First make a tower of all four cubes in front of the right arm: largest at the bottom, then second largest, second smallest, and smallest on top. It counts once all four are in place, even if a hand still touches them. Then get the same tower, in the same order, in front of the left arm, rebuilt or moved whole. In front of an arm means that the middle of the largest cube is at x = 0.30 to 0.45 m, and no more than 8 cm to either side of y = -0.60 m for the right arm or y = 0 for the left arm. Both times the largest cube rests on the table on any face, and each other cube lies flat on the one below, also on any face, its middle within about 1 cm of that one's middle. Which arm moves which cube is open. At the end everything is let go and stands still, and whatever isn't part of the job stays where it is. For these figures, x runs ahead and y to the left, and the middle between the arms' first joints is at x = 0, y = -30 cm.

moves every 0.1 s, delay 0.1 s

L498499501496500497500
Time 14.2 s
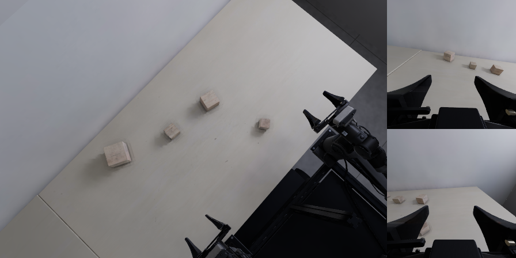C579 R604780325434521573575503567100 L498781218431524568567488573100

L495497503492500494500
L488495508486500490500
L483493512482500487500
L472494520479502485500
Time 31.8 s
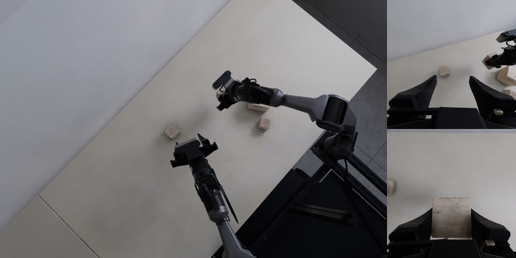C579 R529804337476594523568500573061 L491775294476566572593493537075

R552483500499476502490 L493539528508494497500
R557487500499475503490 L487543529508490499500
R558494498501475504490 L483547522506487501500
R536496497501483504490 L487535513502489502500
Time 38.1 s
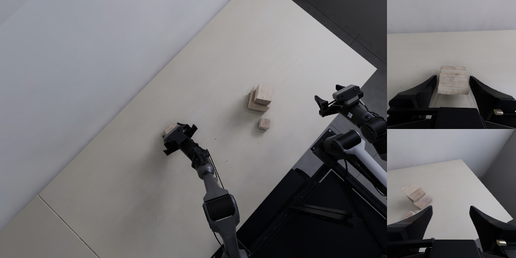C579 R614778333467564569589498545083 L472825310450564558575499566075

hold
hold
hold
hold
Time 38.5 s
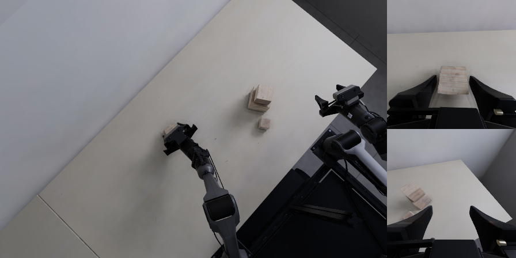C579 R615778333467564570589497545083 L472825310450564558575499566075

hold
hold
L500500500500500500460
L500500500500500500460
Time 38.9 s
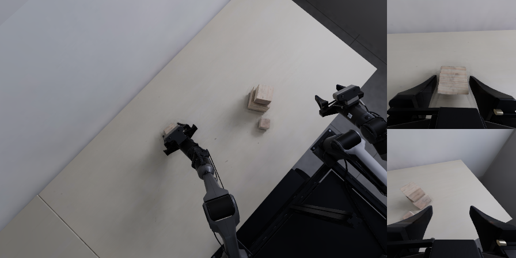C579 R615778333467564570589497545083 L472825310450564558575499566068

L500500500500500500460
L500500500500500500460
L500500500500500500460
L500500500500500500460
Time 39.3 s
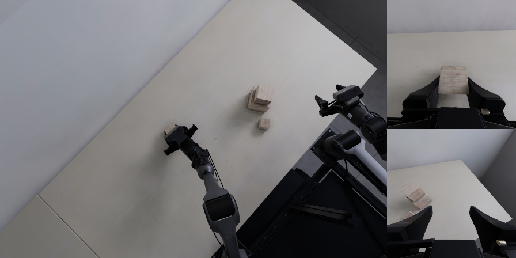C579 R615778333467564570589497545083 L472825310450564558575499566049

L502492499
L504484498
L511472504501503500490
L518463511503506500490
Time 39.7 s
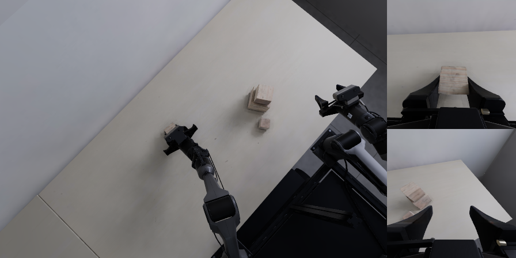C579 R615778333467564570589497545083 L472822310450564558575499566049

L534459522506512499490
L547457532508517498490
L559456537509521498490
L566457537509524498490
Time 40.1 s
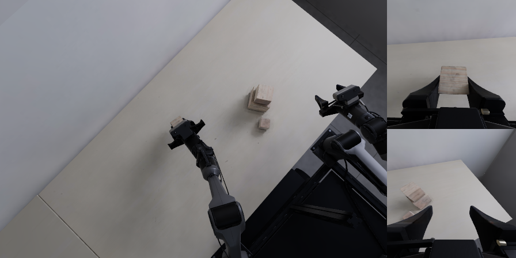C579 R615778333467564570589497545083 L480812315457562565581495559049

L571459532508525498490
L574462528507525498490
L576463521504525499490
L578464515503525499490
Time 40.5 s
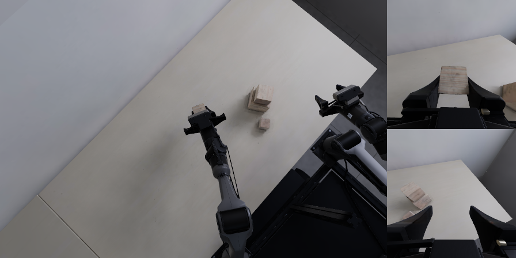C579 R615778333467564570589497545083 L502800327478557579593488534049

L579466509500524500490
L580468505499524501490
L580473501496523504490
L579477499495522506490
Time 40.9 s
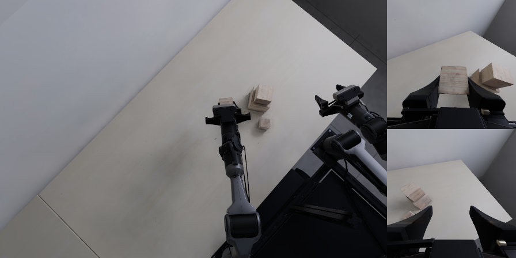C579 R615778333467564570589497545083 L531790331505557582599487503049

L570483500495518508490
L562486502496515508490
L546492505498509507490
L534498505498506506490
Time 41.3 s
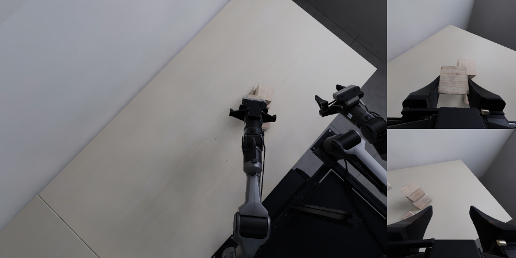C579 R615778333467564570589497545083 L552785331516562576599494484049

L519501504499503503490
L509501502
L504499502
L502498502
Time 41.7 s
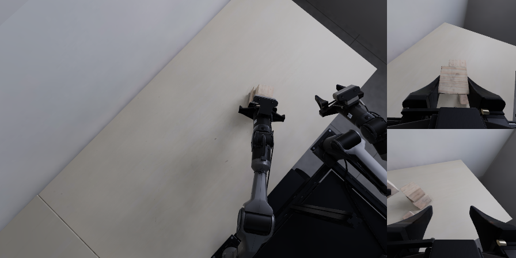C579 R615778333467564570589497545083 L560785331517565574598499478049

L501497502
L501497502
L501498501
L501498501
hold
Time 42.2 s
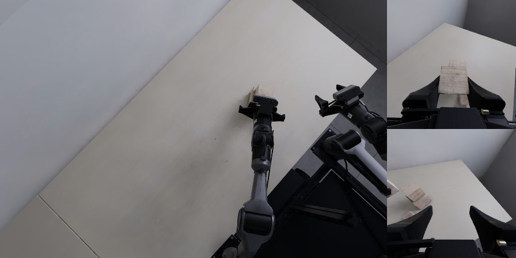C579 R615778333467564570589497545083 L560785332517565574598499479049

hold
L506499511
L512500522
L515501526
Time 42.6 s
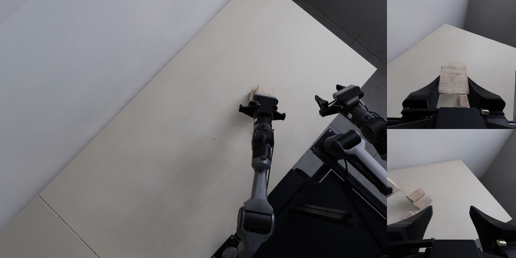C579 R615778333467564570589497545083 L561784334517564575598498479049

L516503525
L513505519
L510507515
L506509508
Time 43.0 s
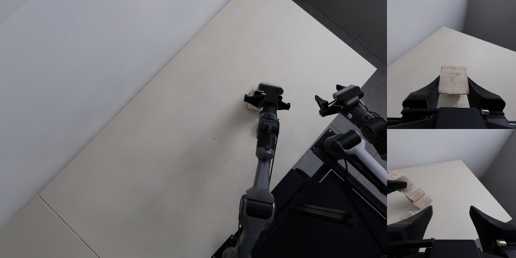C579 R615778333467564570589497545083 L566785343517563575598498479049

L503511504
L501510500
L501508499
L501504499
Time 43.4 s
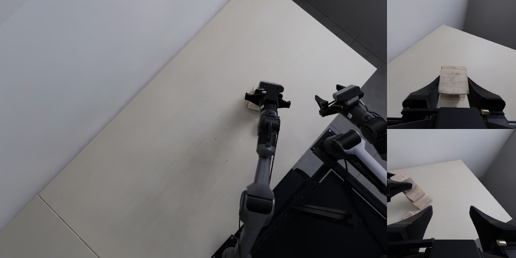C579 R615778333467564570589497545083 L567788345517565574598498479049

L501503499
L501503499
L501503499
L501503499
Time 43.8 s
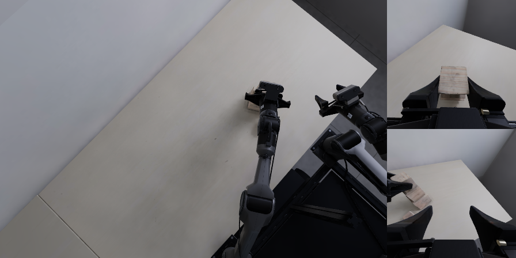C579 R615778333467564570589497545083 L567788345517564575598498479049

L500502499
hold
hold
hold
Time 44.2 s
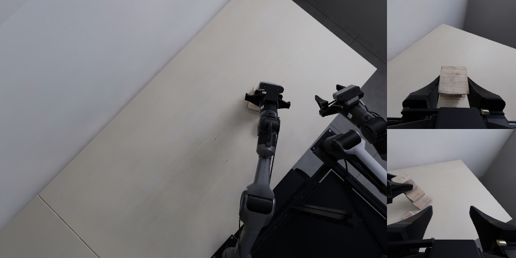C579 R615778333467564570589497545083 L567789344517565574598498479049

L500498500501500500524
L500499500501500500524
L500499500501500500519
hold
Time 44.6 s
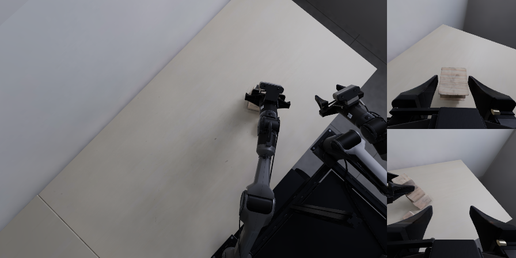C579 R615778333467564570589497545083 L567789345517564575598499479070

hold
hold
hold
L498493491
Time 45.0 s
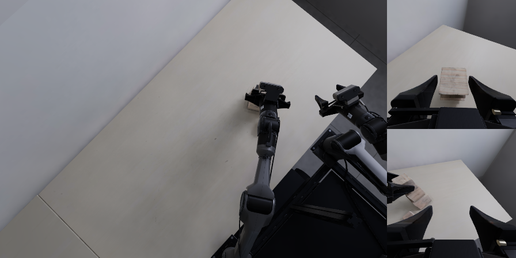C579 R615778333467564570589497545083 L567789345517564575598499479072

L496486482
L496484469
L496484462501501498500
L500498465501501497500
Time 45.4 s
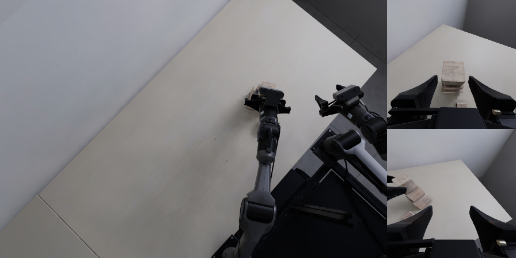C579 R615778333467564570589497545083 L566785337517565574598499479072

L503511472502501496500
L512527477502501495500
L518538478503501494500
L520549473504499495500
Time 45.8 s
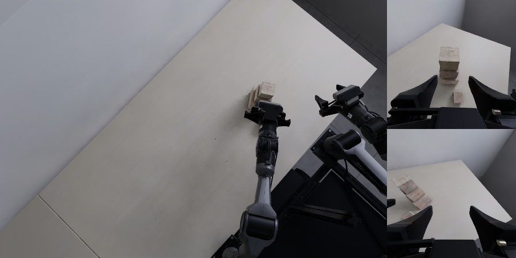C579 R615778333467564570589497545083 L567789327520562575597495478072

L517555468504497497500
L507550467505494501500
L498544469505492504500
L491533476504493505500
